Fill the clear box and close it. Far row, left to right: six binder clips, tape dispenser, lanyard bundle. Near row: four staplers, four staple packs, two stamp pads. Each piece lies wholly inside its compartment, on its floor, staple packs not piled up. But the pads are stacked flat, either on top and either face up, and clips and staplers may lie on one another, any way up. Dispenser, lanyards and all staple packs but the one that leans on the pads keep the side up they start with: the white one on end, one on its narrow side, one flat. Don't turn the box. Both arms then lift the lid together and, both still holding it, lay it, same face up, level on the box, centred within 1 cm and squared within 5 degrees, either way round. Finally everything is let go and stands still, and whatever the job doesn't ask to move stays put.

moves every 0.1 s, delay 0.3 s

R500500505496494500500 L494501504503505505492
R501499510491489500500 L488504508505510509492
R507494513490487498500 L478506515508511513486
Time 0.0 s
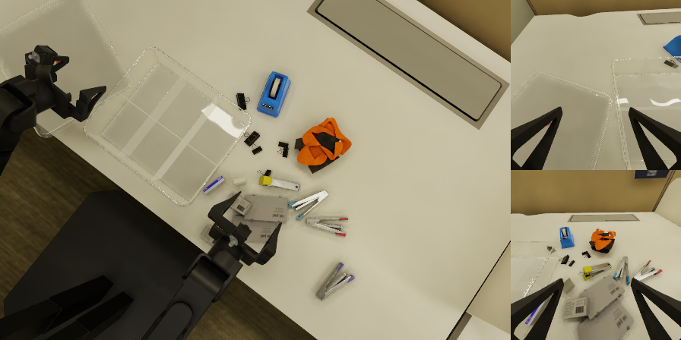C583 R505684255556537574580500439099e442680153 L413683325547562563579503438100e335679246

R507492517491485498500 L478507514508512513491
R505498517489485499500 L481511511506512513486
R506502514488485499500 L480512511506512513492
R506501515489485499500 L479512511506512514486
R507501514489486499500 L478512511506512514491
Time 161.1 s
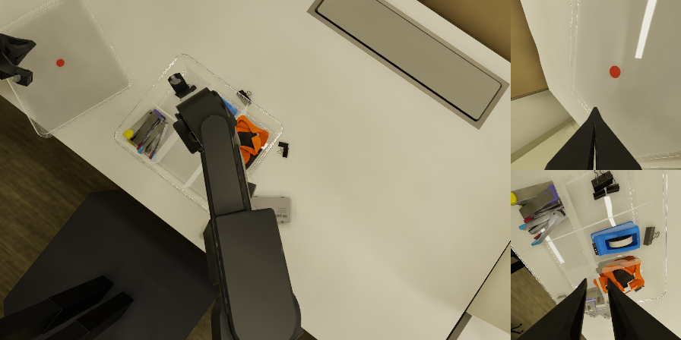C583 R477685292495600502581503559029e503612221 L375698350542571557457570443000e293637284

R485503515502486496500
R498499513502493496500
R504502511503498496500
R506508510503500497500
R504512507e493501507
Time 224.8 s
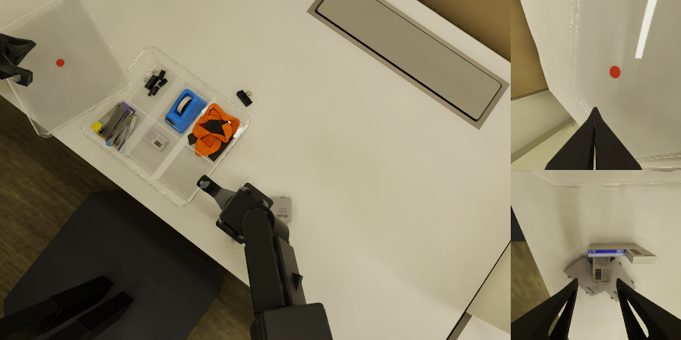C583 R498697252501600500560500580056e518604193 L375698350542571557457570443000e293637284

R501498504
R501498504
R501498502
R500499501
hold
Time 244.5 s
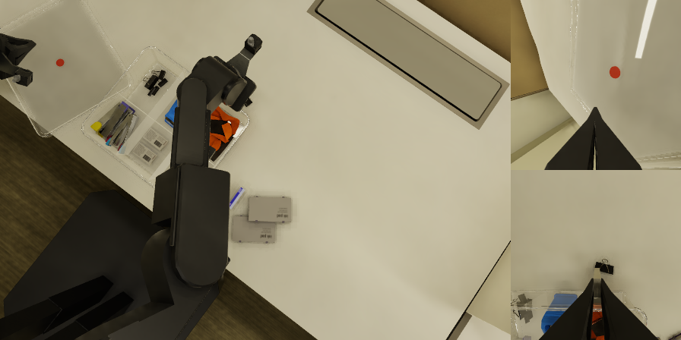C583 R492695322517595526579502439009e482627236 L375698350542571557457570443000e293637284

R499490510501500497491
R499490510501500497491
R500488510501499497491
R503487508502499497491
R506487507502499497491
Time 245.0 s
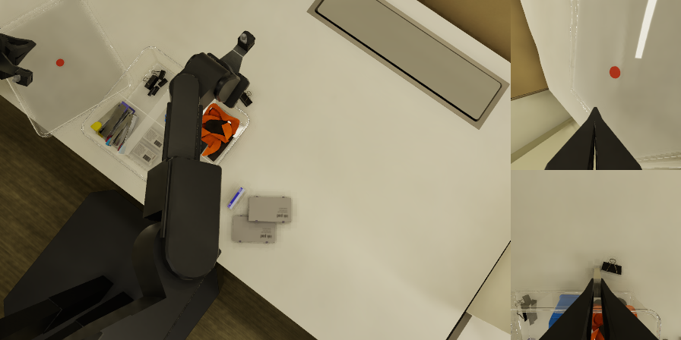C583 R488696324517595526579502439009e478627239 L375698350542571557457570443000e293637284

R506487507502499497491
R505487506501499497491
R506487506501499497491
R505490506
R502495502
hold
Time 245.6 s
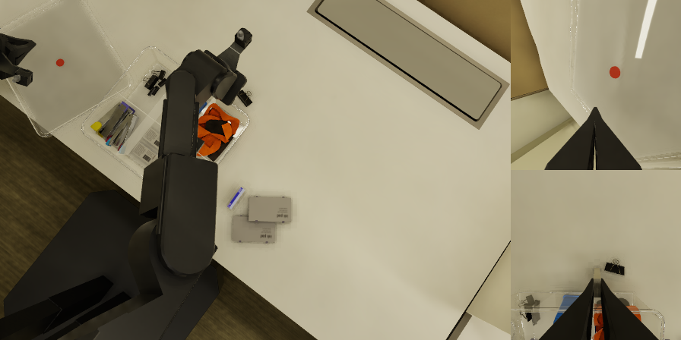C583 R488694325518595527580502439009e477627240 L375698350542571557457570443000e293637284

hold
hold
R500506500
R501511500
R502516498
R501518496
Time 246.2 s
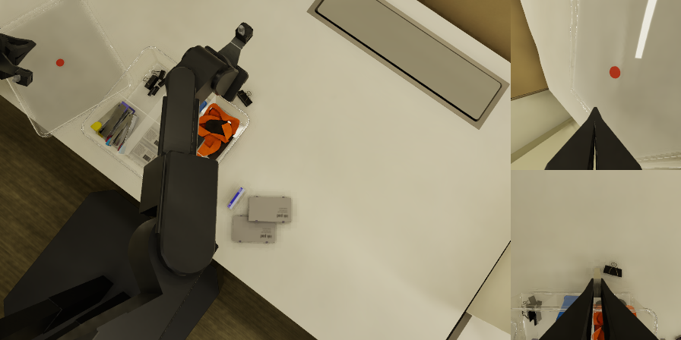C583 R489692326520594528580501440009e478625240 L375698350542571557457570443000e293637284

R502513494
R505508491
R506507490
R508507489
R507508487
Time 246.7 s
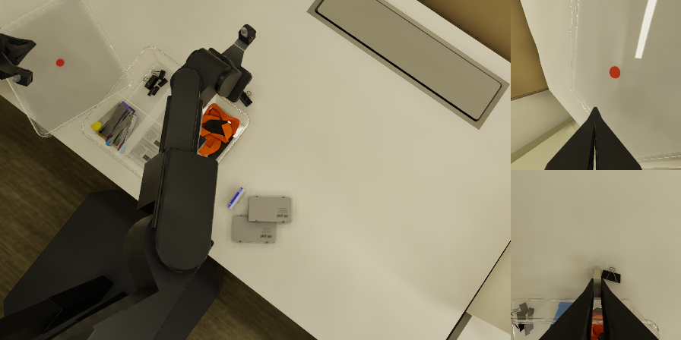C583 R492695327522593529581500441009e477625241 L375698350542571557457570443000e293637284

R505509488
R507508487
R510508485
R511507484
R511508483
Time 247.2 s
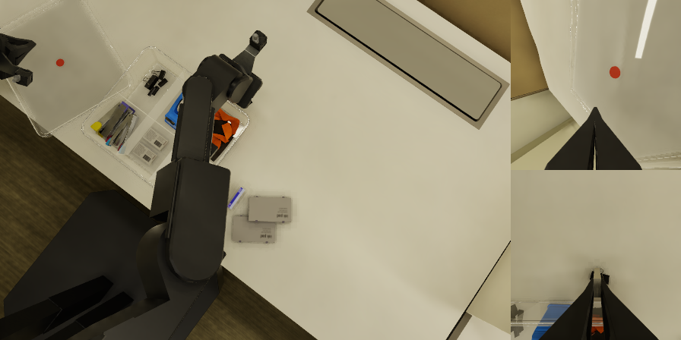C583 R498695323522593528580499440009e482626237 L375698350542571557457570443000e293637284

R510508484
R510508484
R510508484
R511508484
R511507484
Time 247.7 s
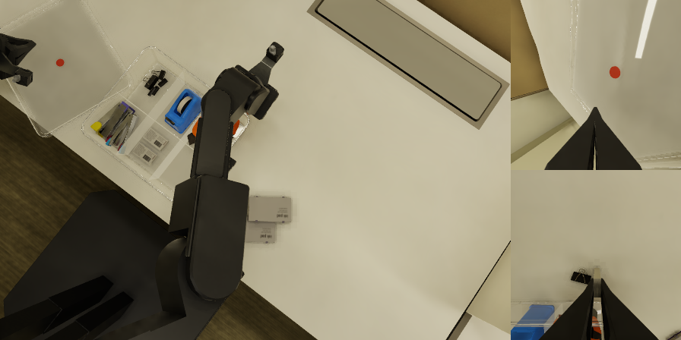C583 R506695317522593528580499440009e488627232 L375698350542571557457570443000e293637284

R511507484
R511507484
R510507484
R509507485
R508507486500501503491
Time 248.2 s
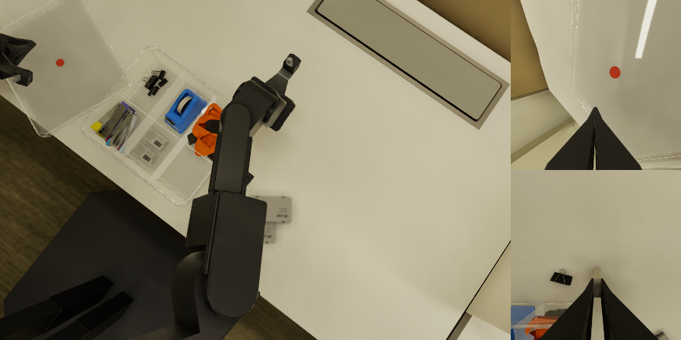C583 R514695311523593528580498440009e493627226 L375698350542571557457570443000e293637284

R500503491500501503491
R493498497500500503491
R489490500501499503491
R490484500501499503491
R495488500
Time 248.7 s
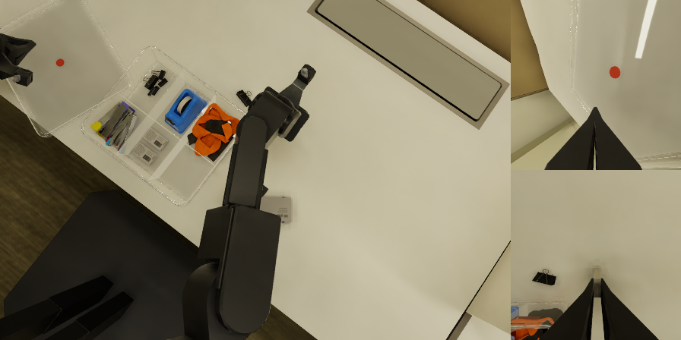C583 R519695307523594527580498440009e497627221 L375698350542571557457570443000e293637284

R498494500
R499497501e500504497
R499497501e500504497
R498499501
R496501500
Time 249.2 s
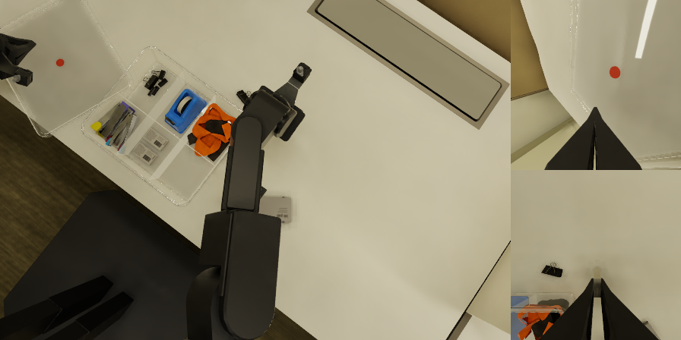C583 R517692306521594527581499441009e498627220 L375698350542571557457570443000e293637284

R497501500
R497501500
R498501499
R498502499
R499503498
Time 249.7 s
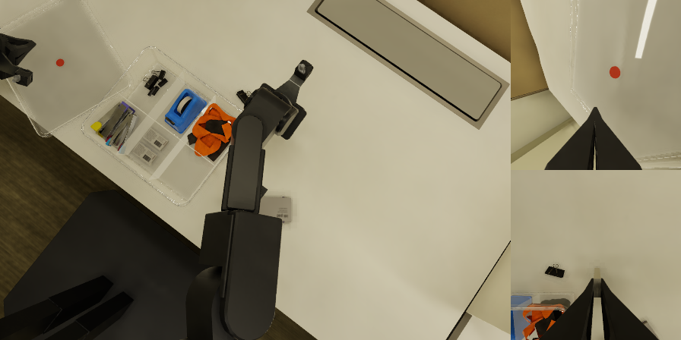C583 R517690307521594528580500440009e498627219 L375698350542571557457570443000e293637284

R500503498
R500502498
hold
hold
hold
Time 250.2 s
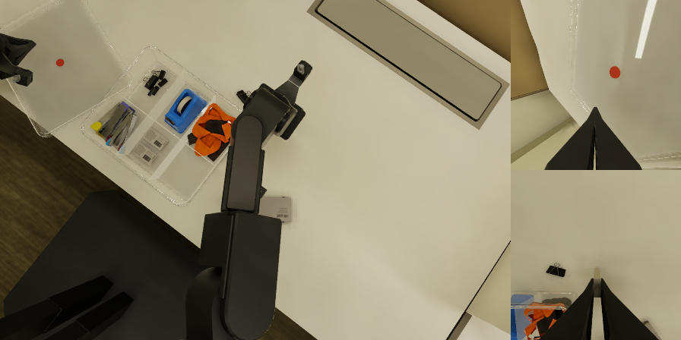C583 R517691307520594528580500441009e498627219 L375698350542571557457570443000e293637284

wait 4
R492500507
R483500513
R474501520
R468501525
R472500524
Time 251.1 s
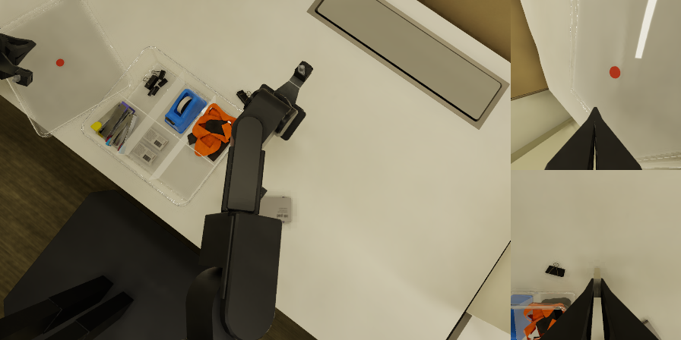C583 R516691307520594528580500440009e498628220 L375698350542571557457570443000e293637284

R478499522
R480499521
R479497522
R481495523
R486494521501501497491
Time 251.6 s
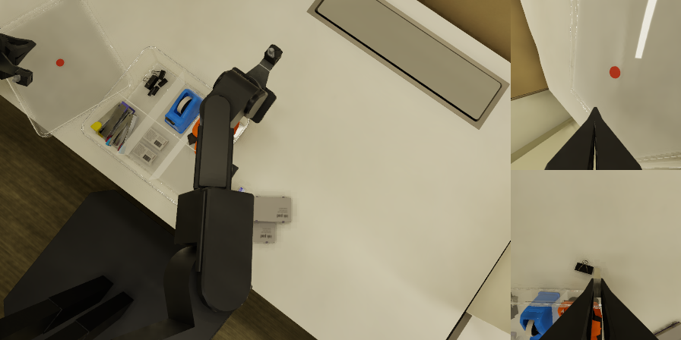C583 R500693317517595528580503440009e488629230 L375698350542571557457570443000e293637284

R491494516500501497491
R496499512500501497491
R499500511500501497491
R499500509
R500498508
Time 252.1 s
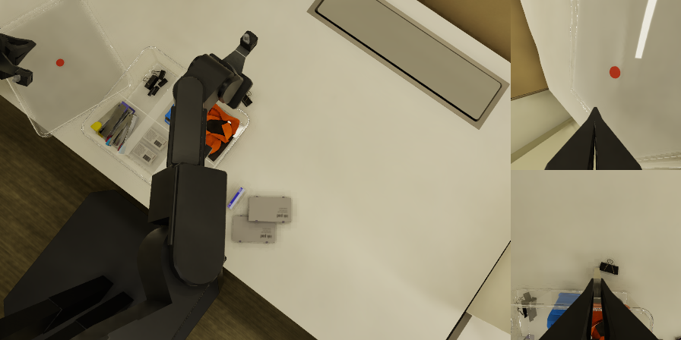C583 R490695324517594528580503440009e480628237 L375698350542571557457570443000e293637284

R503497507
R505498505
R506499504
R505501503
R505501501
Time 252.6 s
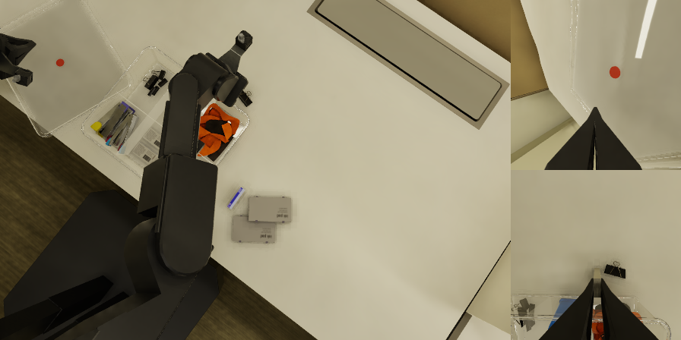C583 R489698325518594527580502440009e476628240 L375698350542571557457570443000e293637284

R504500500
R505499501
R505499501
R505499500
R505499500
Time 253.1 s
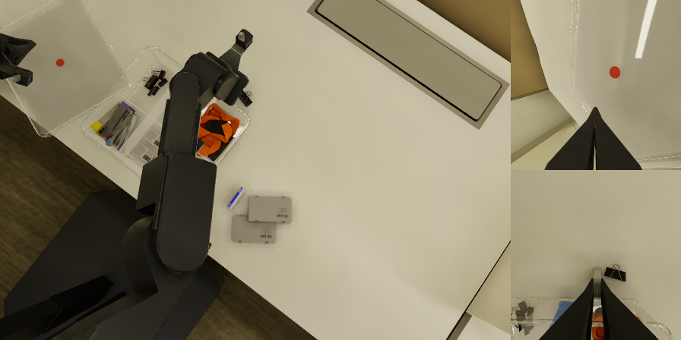C583 R489698326519594528581501441009e475628241 L375698350542571557457570443000e293637284

R504500499
R504500499
R502500499
R502500499
hold
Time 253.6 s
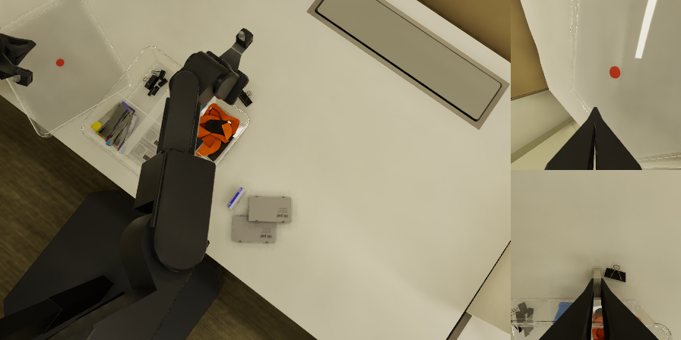C583 R489698326520594528580501440009e475627241 L375698350542571557457570443000e293637284

R503500498
R506500496
R509499495
R512498494
R511498494
R507497495
R502498497
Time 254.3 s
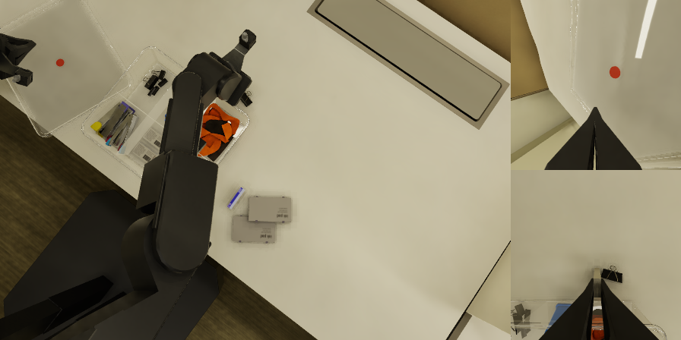C583 R492698325520594527580500440009e476627241 L375698350542571557457570443000e293637284

R498498499502497501491
R495500499
R496501498
R497501497
R497501497
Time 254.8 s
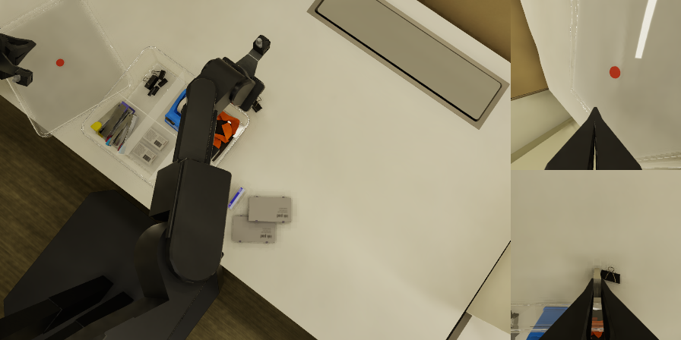C583 R498697322521594528579500439009e480627237 L375698350542571557457570443000e293637284

R496501499
R493501501
R491500502
R491500501
R491501501
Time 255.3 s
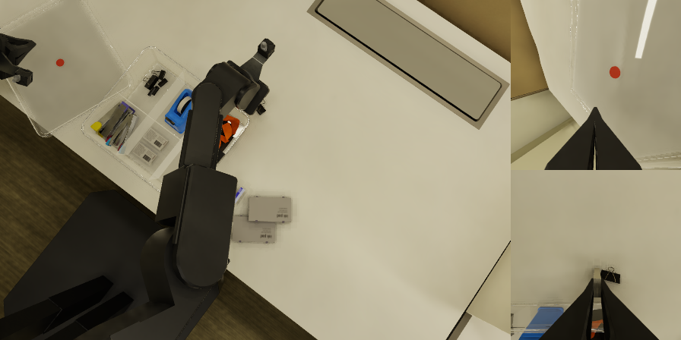C583 R500697321521594528579500439009e482628236 L375698350542571557457570443000e293637284

R491501502
R495501500
R498500500
hold
hold
hold
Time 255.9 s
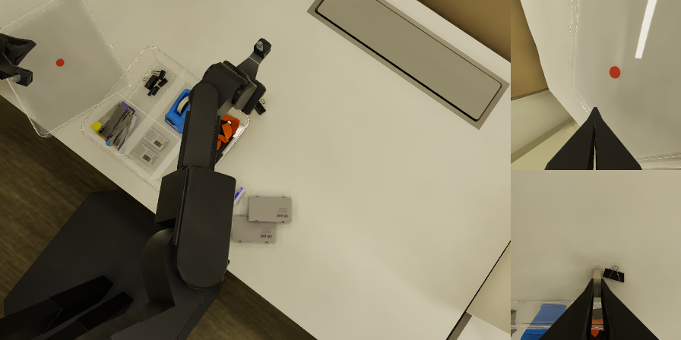C583 R498697321520594529580501440009e482629235 L375698350542571557457570443000e293637284

R503500498
R506500496
R509500493
R511501492
R509500492
R509500493
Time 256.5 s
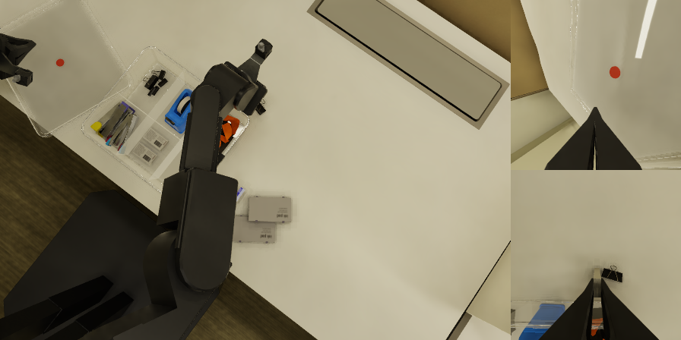C583 R500697320520594529580501440009e484629234 L375698350542571557457570443000e293637284

R508499494
R509500493
R509500493
R509500493
R509500493
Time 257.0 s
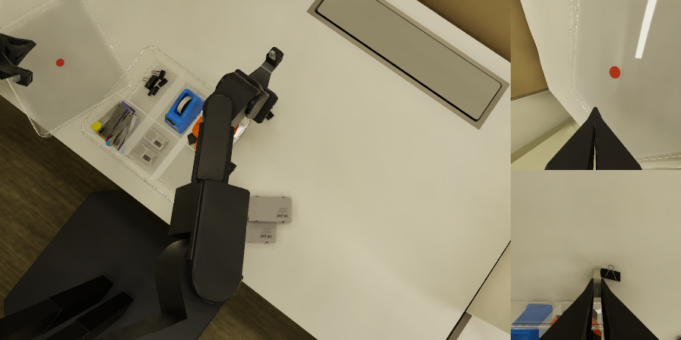C583 R505697316521594528580501440009e488630230 L375698350542571557457570443000e293637284

R509500493
R509500493
R509500493
R509500493
R508500493
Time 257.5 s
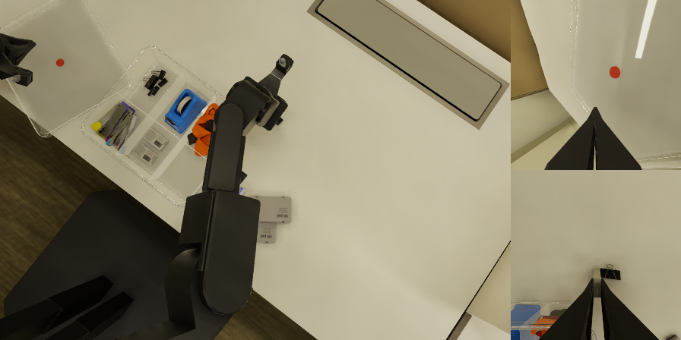C583 R510698312521594528580500440009e491630226 L375698350542571557457570443000e293637284

R508500493
R508500494
R509499494
R509499493
R508499493
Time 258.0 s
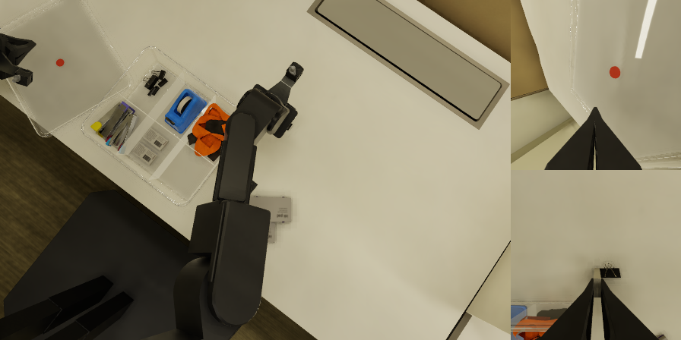C583 R515698309521594528580499441009e494630223 L375698350542571557457570443000e293637284

R507500494
R503500498
hold
R497495503
R495490504
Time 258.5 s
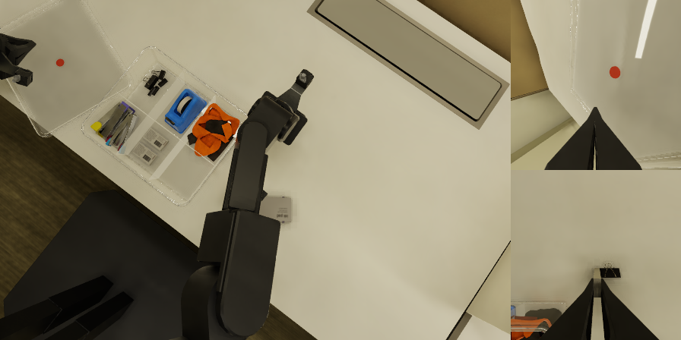C583 R519698305521594528580499440009e497630220 L375698350542571557457570443000e293637284

R494482504
R496475502
R500480503
R501488504
R501492505
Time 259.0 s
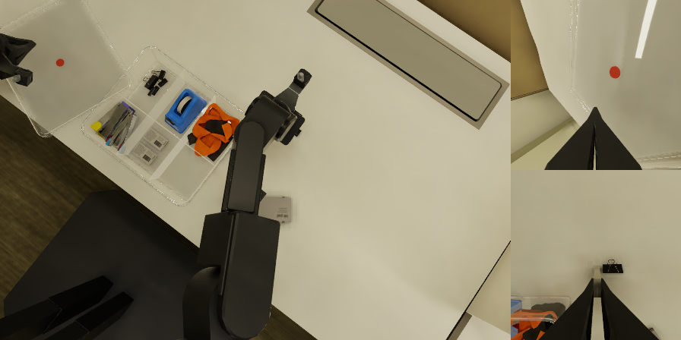C583 R517695304519594526580500440009e497630219 L375698350542571557457570443000e293637284

R501492505
R502493505
R502493505
R502493504
R502494504
R501496503
R500498502
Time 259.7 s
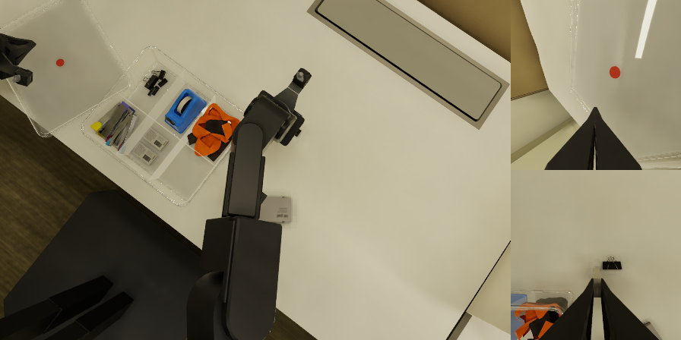C583 R517693304519594528580501441009e499629217 L375698350542571557457570443000e293637284

hold
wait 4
R499486498
R498472496
R493458497
R492452495
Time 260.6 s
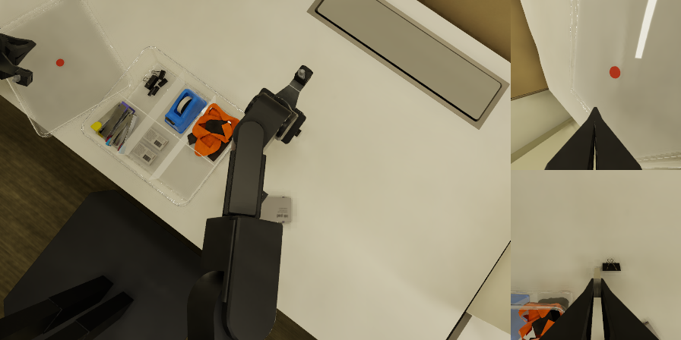C583 R517692305520594527580501440009e499628217 L375698350542571557457570443000e293637284

R480467494501498498491
R470481495501497498491
R461497494500496499491
R459503493500497499491
R459508491
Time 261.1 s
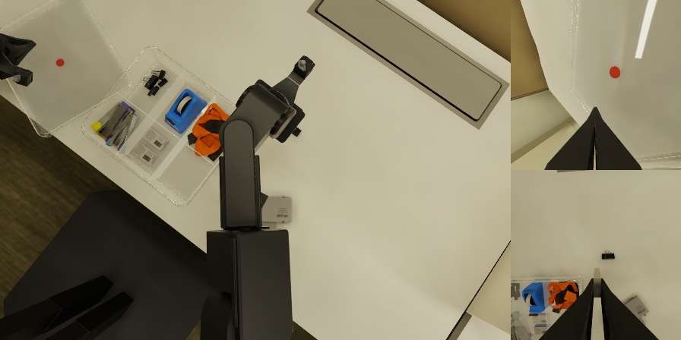C583 R511674302520594528578502438009e504624214 L375698350542571557457570443000e293637284

R456514489498497501491
R454514490498496501491
R453511492499496501491
R454510491499496501491e494501509
R454510491499496501491e493499511
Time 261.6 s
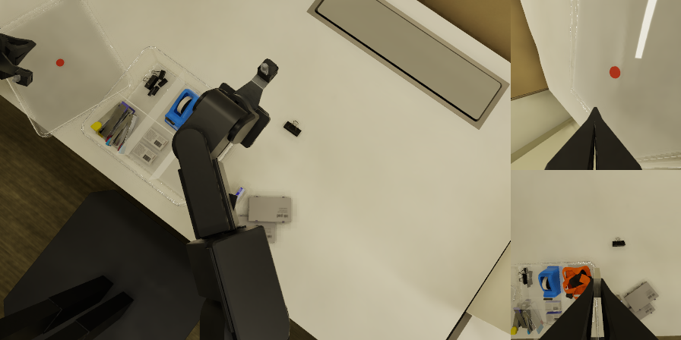C583 R498672299522593528578501437009e503625214 L375698350542571557457570443000e293637284

R456507491498496500491
R457500496500497500491
R458499496501497499491
R458502494500496500491
R472501496500496500491
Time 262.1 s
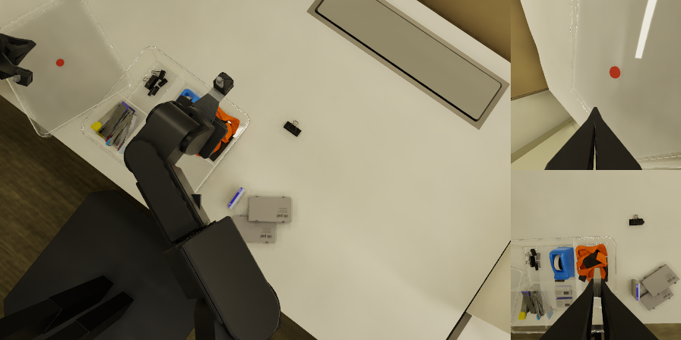C583 R477675295521594527578501437009e499626219 L375698350542571557457570443000e293637284

R476503496e494496510
R479505495e493497510
R474505495499497500491
R480503497
R485506496
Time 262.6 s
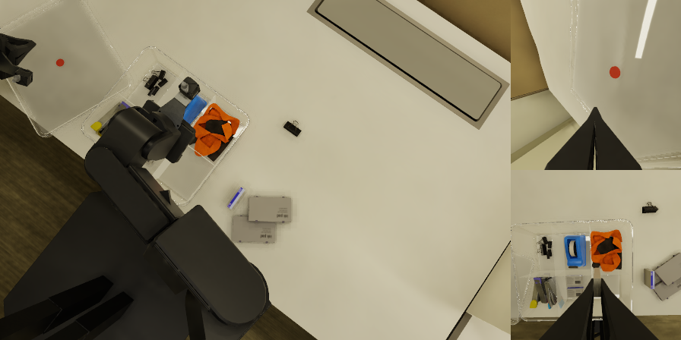C583 R466676293521594527578501437009e495626224 L375698350542571557457570443000e293637284

R488508495
R485510495
R485509496
R486511494
R486513493
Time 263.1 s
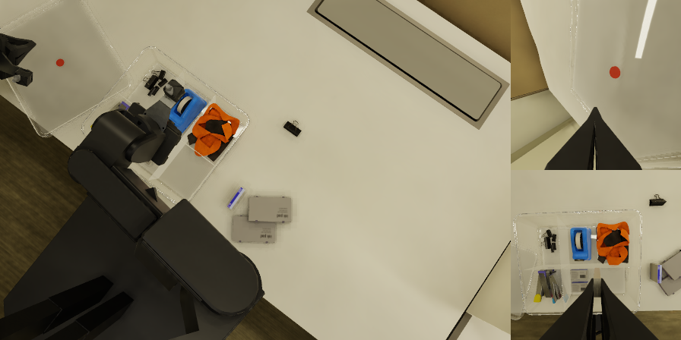C583 R460676293521594528579501438009e492626227 L375698350542571557457570443000e293637284

R485513492
R486512493
R489510494
R491509494
R492508494
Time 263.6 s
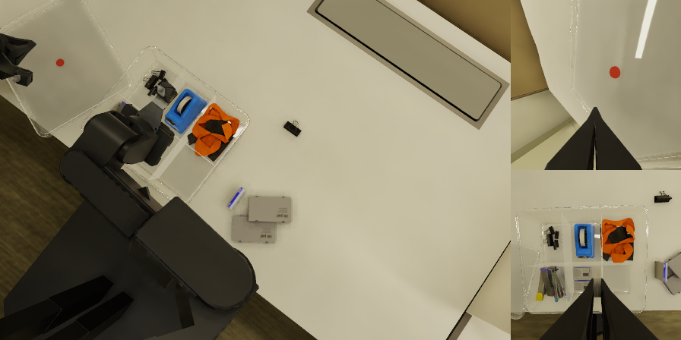C583 R457678292521594528579501438009e490627229 L375698350542571557457570443000e293637284

R492508495
R492508495
R492508495
R494506495
R497503498
hold
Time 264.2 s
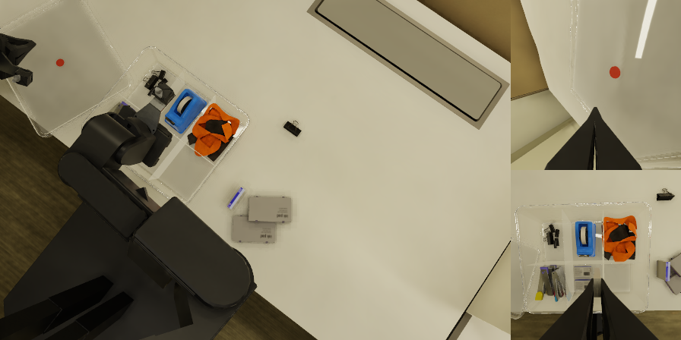C583 R456679292521594528579501439009e490628229 L375698350542571557457570443000e293637284

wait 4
R499506501
R498512502
R498518500
R503520501
R508519501
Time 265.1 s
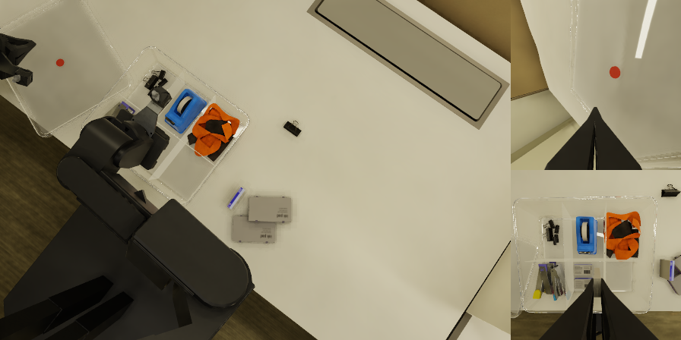C583 R453682291520594528581501441009e489631228 L375698350542571557457570443000e293637284

R508518502
R507517501
R506515501
R506512501
R506507502
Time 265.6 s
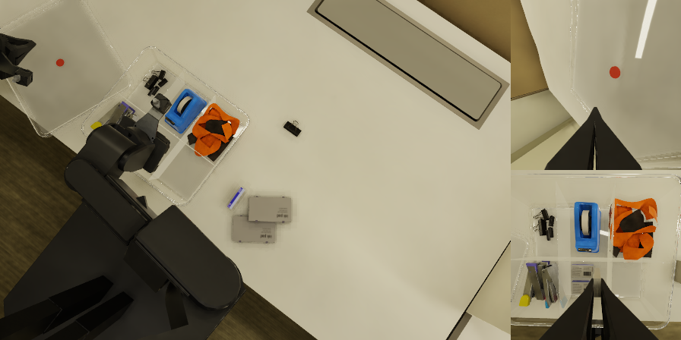C583 R452690291519594528581501441009e486638225 L375698350542571557457570443000e293637284

R507506502e496510495
R507506502e496511493
R504512498498503501491
R505511500
R506507502
